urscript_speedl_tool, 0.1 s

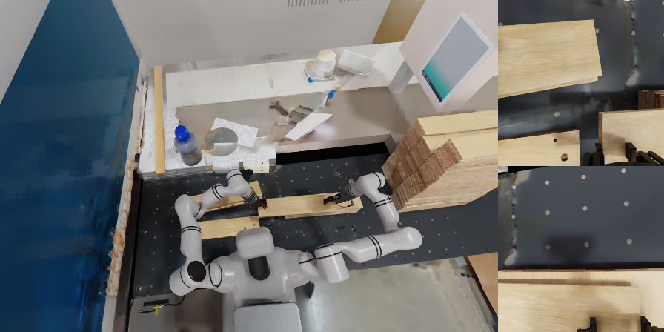R 367 1161 442, -20 97 12, 98 19 9, 52. L 29 1164 419, 29 96 2, 95 -29 7, 33. Camera 1288, -2 87 49, 100 2 0

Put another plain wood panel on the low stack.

speedl(in_tool([0.019, 0.141, -0.031, 0.00, 0.00, 0.00]), a=5) # right
rq_move(50) # right
speedl(in_tool([0.017, 0.136, 0.042, 0.00, 0.00, 0.00]), a=5) # left
rq_move(128) # left
